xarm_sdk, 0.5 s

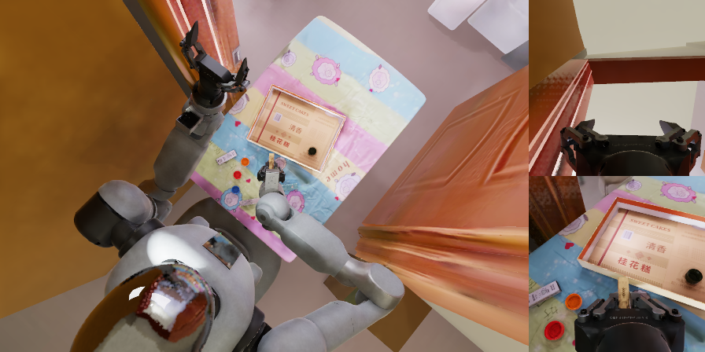R 360 82 63, 46 36 -81, 61 -79 0, 18. L 376 234 747, 30 -7 95, 8 -99 -10, 102. Camera 200 -11 1329, 8 6 -99, 65 -76 1
right.set_servo_cartesian([359.8, 81.7, 62.6, -179.7, -36.1, 37.5])
right.set_gripper_position(148)
left.set_servo_cartesian([375.9, 234.2, 746.8, -5.8, -16.9, -173.9])
left.set_gripper_position(850)

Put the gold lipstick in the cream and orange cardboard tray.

right.set_servo_cartesian([409.0, 101.3, 85.6, -179.6, -35.9, 33.0])
right.set_gripper_position(0)
left.set_servo_cartesian([375.8, 234.2, 747.0, -5.9, -16.8, -173.9])
